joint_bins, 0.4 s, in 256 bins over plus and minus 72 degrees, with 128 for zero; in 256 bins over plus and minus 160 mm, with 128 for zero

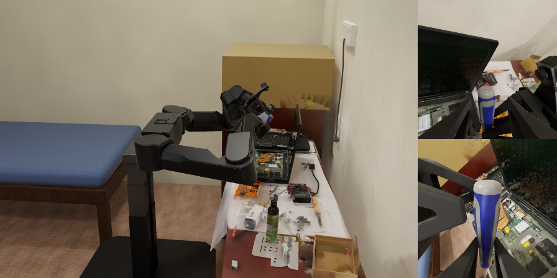R joints -94 24 75 -112 -128 -31 26, 504 108 221, 20 89 -40, 76 -40 -52, 20. L joints 78 -38 -38 133 81 74 -70, 527 128 276, 73 -55 -40, -36 -81 47, 44. Torso joints 200. Base. Camera 503 -1645 807, -12 93 -34, 99 12 0

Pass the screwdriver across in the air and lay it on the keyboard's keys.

128 128 128 128 128 128 128 0 128 128 127 127 128 128 129 0 128 128 128 128
